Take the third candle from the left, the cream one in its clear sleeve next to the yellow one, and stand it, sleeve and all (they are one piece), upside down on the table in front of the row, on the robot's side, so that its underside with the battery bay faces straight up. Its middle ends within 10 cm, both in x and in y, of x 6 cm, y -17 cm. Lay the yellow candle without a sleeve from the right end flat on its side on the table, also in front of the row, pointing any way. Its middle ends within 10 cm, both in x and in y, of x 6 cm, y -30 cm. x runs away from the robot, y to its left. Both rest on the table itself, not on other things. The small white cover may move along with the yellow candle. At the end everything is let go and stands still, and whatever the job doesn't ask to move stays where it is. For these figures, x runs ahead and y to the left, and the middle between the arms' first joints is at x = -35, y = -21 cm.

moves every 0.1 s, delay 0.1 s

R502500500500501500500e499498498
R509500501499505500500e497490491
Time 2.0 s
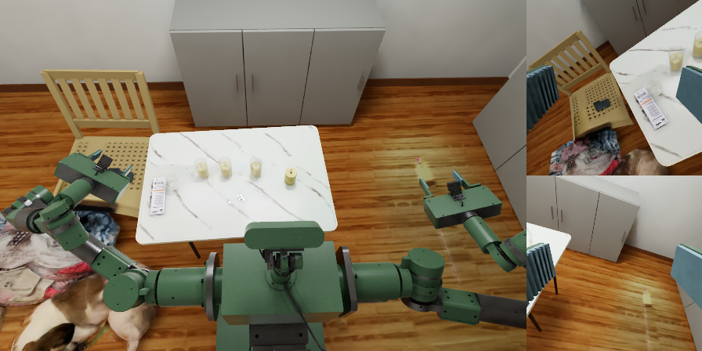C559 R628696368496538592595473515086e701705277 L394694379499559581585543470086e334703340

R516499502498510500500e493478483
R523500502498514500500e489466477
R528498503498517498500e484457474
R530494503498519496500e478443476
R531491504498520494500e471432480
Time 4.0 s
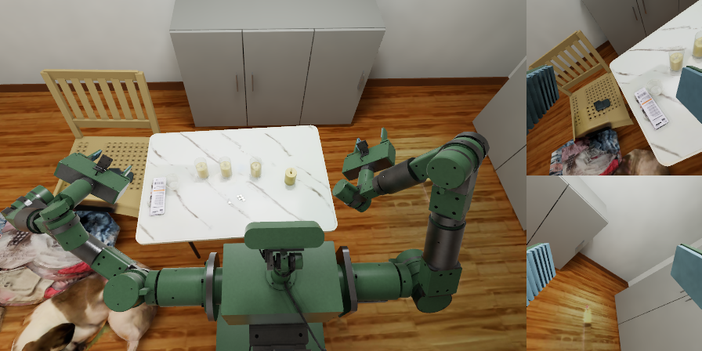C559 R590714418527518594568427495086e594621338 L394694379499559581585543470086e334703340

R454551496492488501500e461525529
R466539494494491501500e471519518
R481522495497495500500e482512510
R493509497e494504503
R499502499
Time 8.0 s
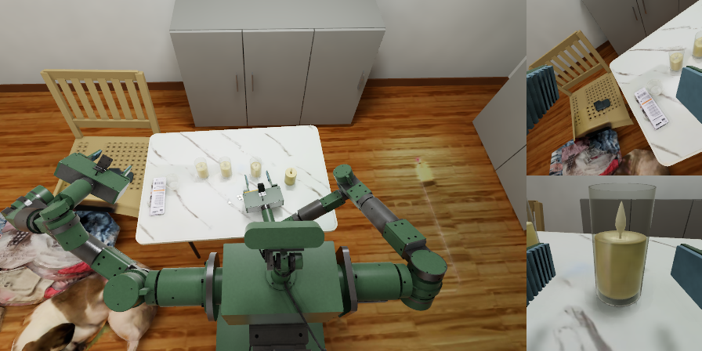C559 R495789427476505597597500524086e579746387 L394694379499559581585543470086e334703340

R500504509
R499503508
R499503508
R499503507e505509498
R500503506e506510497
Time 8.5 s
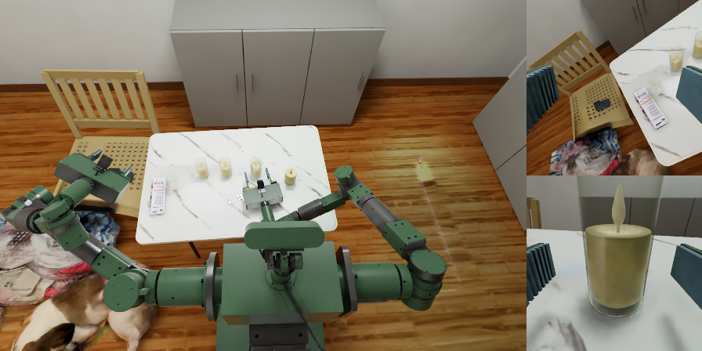C559 R495791431476505597597499524086e581747386 L394694379499559581585543470086e334703340

R501503506
R500503505
R499502505
R499501505
R499502504e503507498
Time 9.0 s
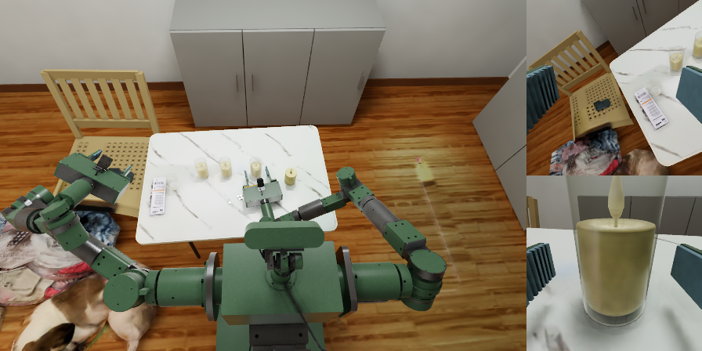C559 R495793434476506597597499524086e582750386 L394694379499559581585543470086e334703340

R500502502e504508497
R501502502
R500501503
R500501503
R499501503
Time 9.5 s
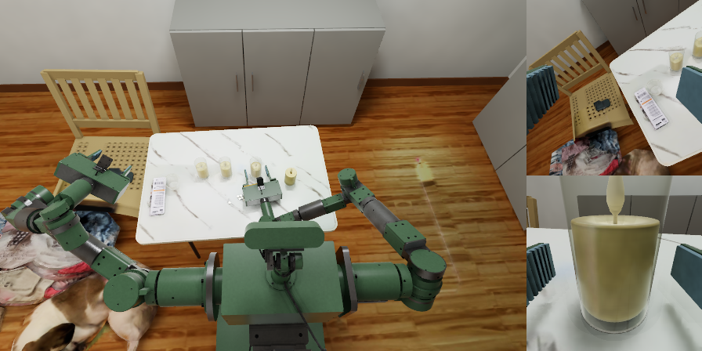C559 R494794436476506597597500524086e583752385 L394694379499559581585543470086e334703340

R499501503
R500501503e503507497
R500502503e504508497
R500503503
R500501503
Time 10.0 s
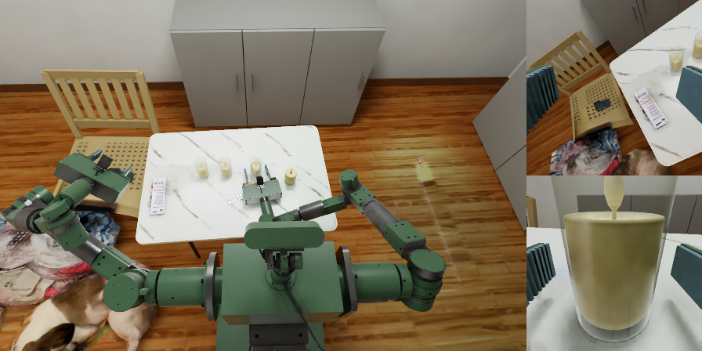C559 R494794437476506597597500524086e584753385 L394694379499559581585543470086e334703340

R500501503
R499501502
R500500501500500501460
R500500500500500501460
R500500500500500500469
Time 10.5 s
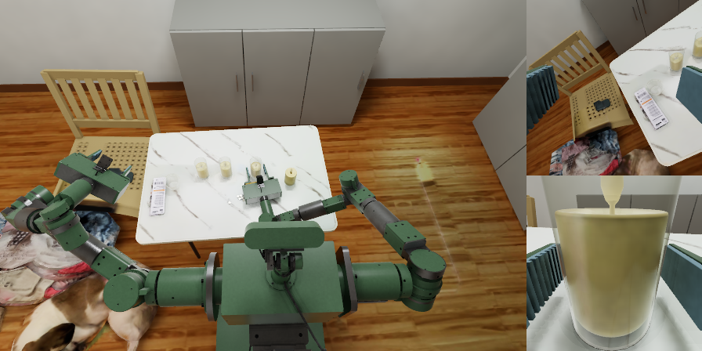C559 R494795438476505597597500524061e584754384 L394694379499559581585543470086e334703340

R500500500500500500486
R500500500500500500487
R500500500500500500487
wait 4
R500494490501497501490
R500488480502493501490
R501482470503492501490
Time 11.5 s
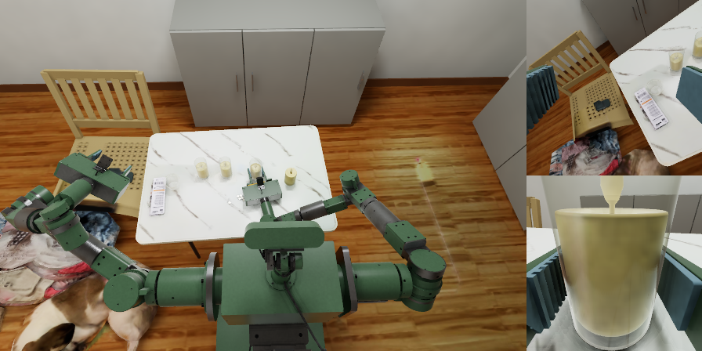C559 R494793435473505596596501527052e585753385 L394694379499559581585543470086e334703340

R502477464503492501490
R501476462502492501490
R501476462503492501490
R501477462503491501490
R502477463502492501490
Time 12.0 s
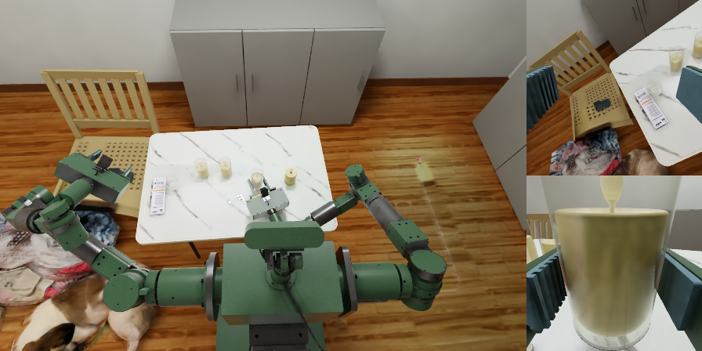C559 R495781415458499591591502542052e591748388 L394694379499559581585543470086e334703340

R501480469502492501490
R500485475503492500490
R501492487508496489490
R500498497513500479490
R500500501519502468490
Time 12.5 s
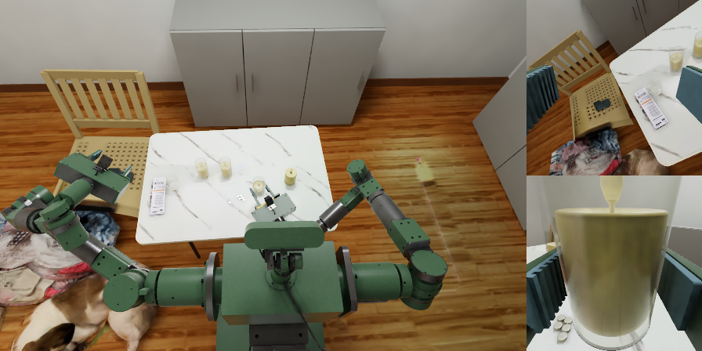C559 R497774403448495585585487551052e591742391 L394694379499559581585543470086e334703340

R499499500523502460490
R499499500524502458490
R498498499525502457490
R498498499525502457490e477479498
R499498500525502458490e482484497
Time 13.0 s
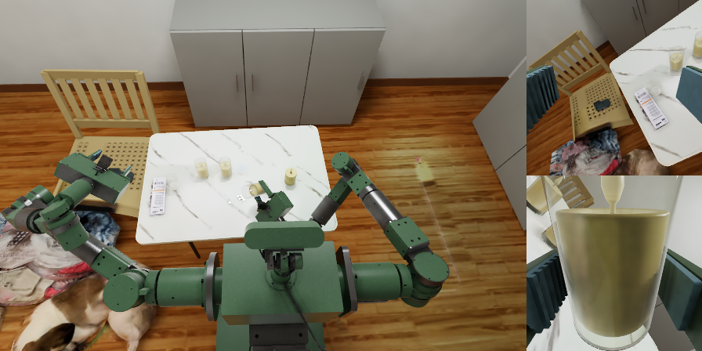C559 R496774403448495585545414523052e576726391 L394694379499559581585543470086e334703340

R500500500525502458490
R499500499525502457490
R498498499525502458490e478483493
R499499500525502458490e484488494
R500499500524503458490
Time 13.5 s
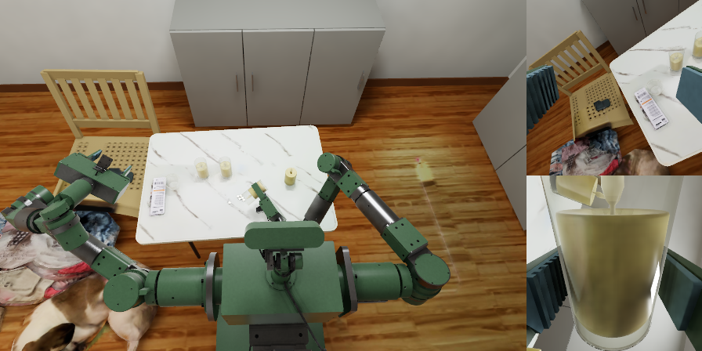C559 R496774403447495585466410474052e564715388 L394694379499559581585543470086e334703340

R499499499525503458490
R499499499525502458490e495497498
R499500500524502458490e504501502
R500500501519502467490
R500500500514502475490
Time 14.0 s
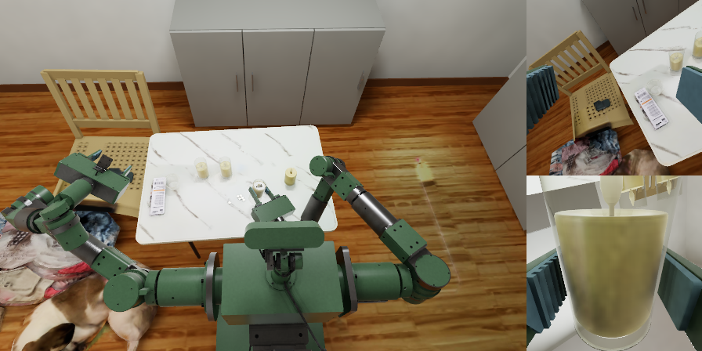C559 R496773403447495585417480447052e558711385 L394694379499559581585543470086e334703340

R500499500508501486490e503502502
Re505504503
hold
hold
hold
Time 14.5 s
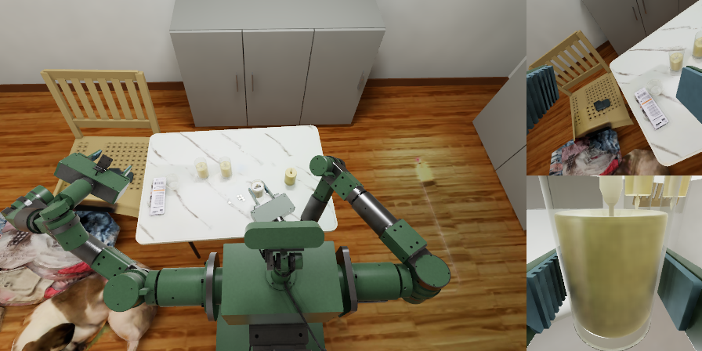C559 R495773403447495585415500447052e558711385 L394694379499559581585543470086e334703340

R500505500
R500510500
R500509499e516521507
R500508499e522523509
R501509501
R500508500
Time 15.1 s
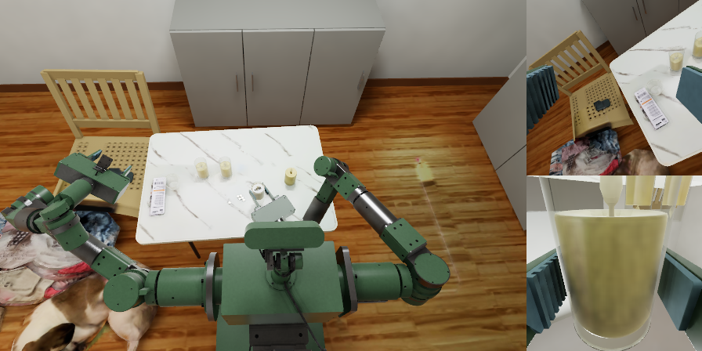C559 R496777403447495585415500447052e563718387 L394694379499559581585543470086e334703340

R500506500e517519505
R500506500e522522506
R502506501
R501506500
R500505500e517518502
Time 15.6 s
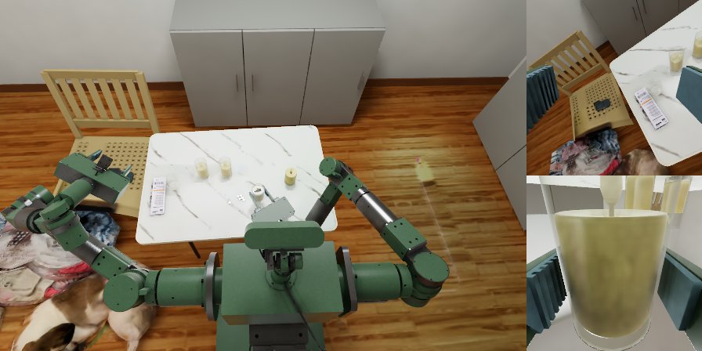C559 R496781403447495585415500447052e568726389 L394694379499559581585543470086e334703340

R500504500e522521503
R502504501
R500503500
R500503500e513514500
R500503500e517517501
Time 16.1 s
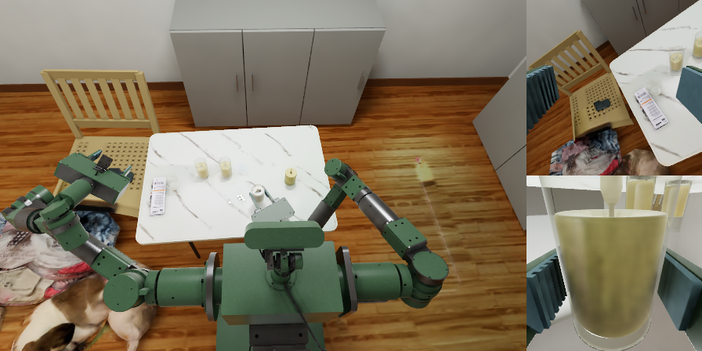C559 R496783403447495585415500447052e574732390 L394694379499559581585543470086e334703340

R501504500
R501503500
R500503500e510511499
R500503500e513514499
R501504501
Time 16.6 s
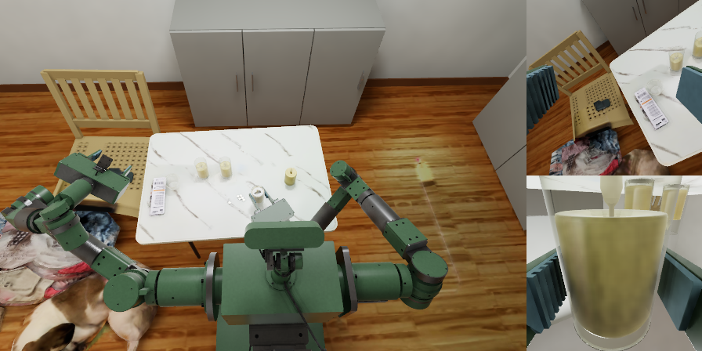C559 R496784403447495585415500447052e579738390 L394694379499559581585543470086e334703340

R501504501
R500503500
Re507508499
Re508507499
hold
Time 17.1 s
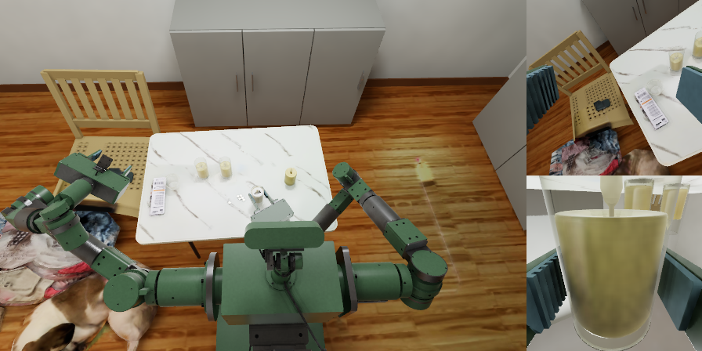C559 R495785403447494585415500447052e582741389 L394694379499559581585543470086e334703340

hold
hold
R501500500500500500534
R501500500500500500534
R500500500500500500521
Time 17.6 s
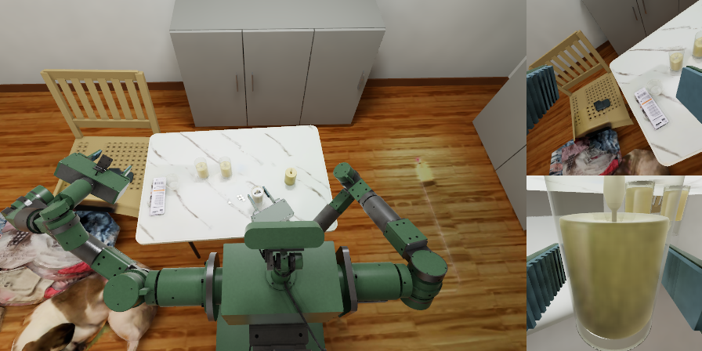C559 R496785403448494585415500447074e582742389 L394694379499559581585543470086e334703340

hold
hold
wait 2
R505494491496502498500
R511487482491503496500
R512485479490503496500
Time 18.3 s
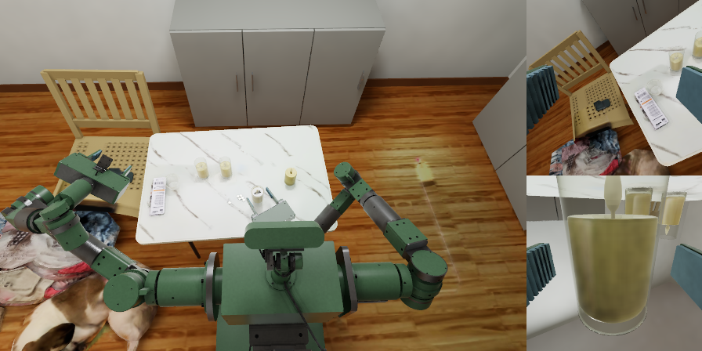C559 R497784400449500586414500449085e583741389 L394694379499559581585543470086e334703340

R513485480491504496500
R513486479490504496500e503501500
R512486478490503496500e503504499
R520484493488505495500
R527482507486506494500
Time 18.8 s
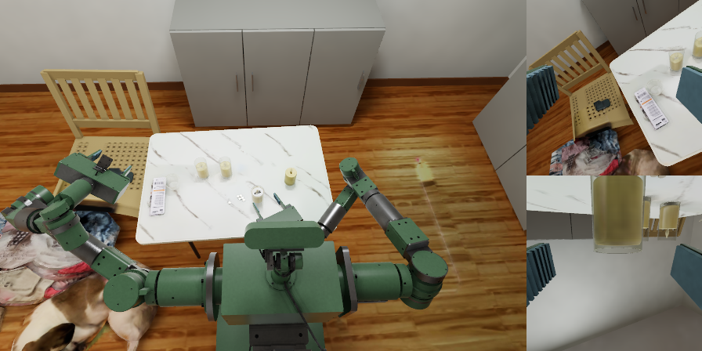C559 R505776390456521587411499455085e585738391 L394694379499559581585543470086e334703340

R531481512486506494500
R531481512486506494500
R518489507492503497500
R504496503e503491502
Re498494501
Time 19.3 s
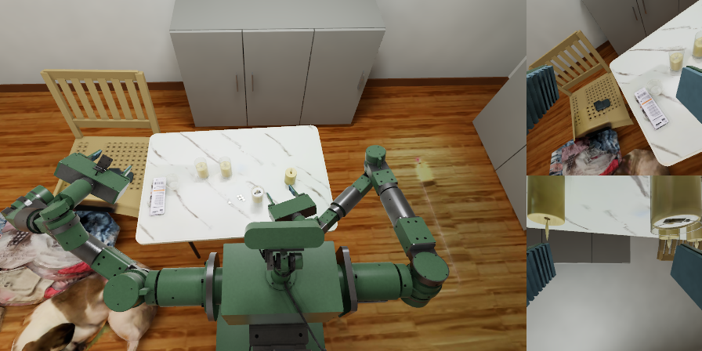C559 R518768395466542584407499463085e598730395 L394694379499559581585543470086e334703340

hold
hold
R502504505e505500500
R510514519e523500501
R522525533501501500500e545500499
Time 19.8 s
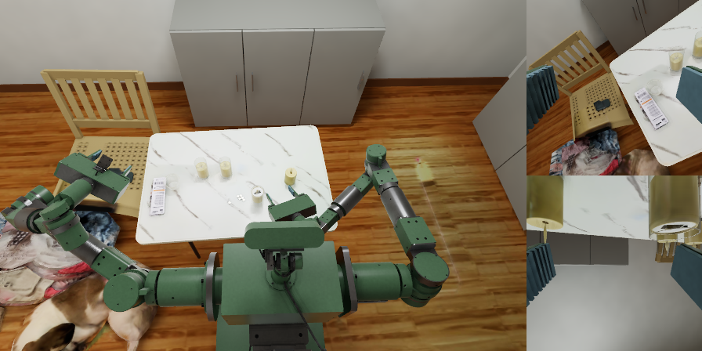C559 R518770396465543583408499462085e601729395 L394694379499559581585543470086e334703340

R533532541e556500496
R538535539e560498492
R538530532e552497491
R528520519e535497492
R512508508e515498496
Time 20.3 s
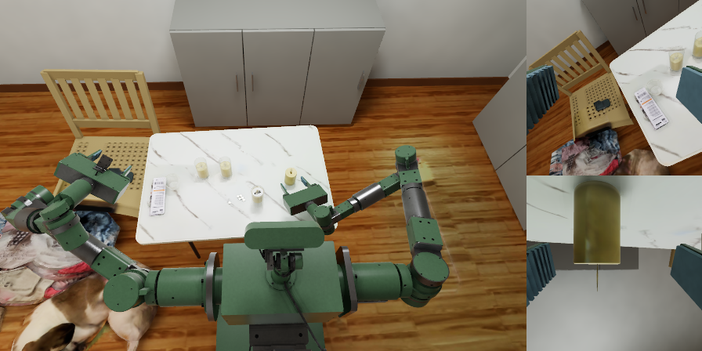C559 R534785415466542585407500463085e625728393 L394694379499559581585543470086e334703340

R503502502
hold
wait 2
R498502504499500499500
R496504509
R497504508
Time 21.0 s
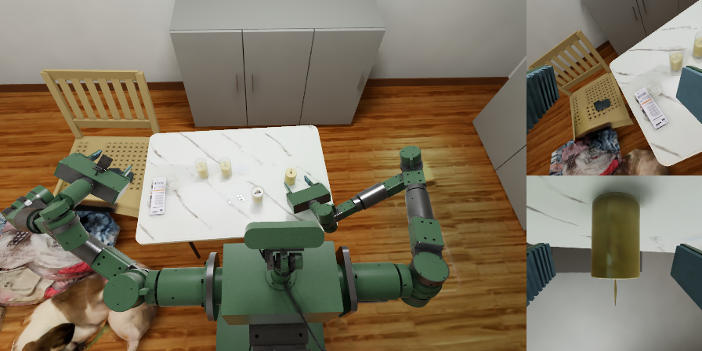C559 R536788418467543584407500464085e629728393 L394694379499559581585543470086e334703340

R497503507
R497503507
R497503507
R497503506
R498503505
